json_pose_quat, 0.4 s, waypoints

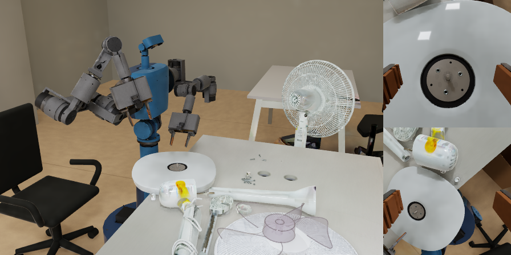R 220 -484 371, 30 4 -95, -66 -71 -24, 68. L 248 -176 156, 2 -70 -71, -100 -2 -1, 67. Camera 863 -1675 826, -32 88 -34, 94 34 0
{"right": {"position": [0.220, -0.484, 0.371], "rotation": [0.075, -0.915, 0.372, -0.135], "gripper": 0.068}, "left": {"position": [0.248, -0.176, 0.156], "rotation": [0.263, 0.659, -0.649, 0.276], "gripper": 0.067}}

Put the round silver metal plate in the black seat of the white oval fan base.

{"done": true}
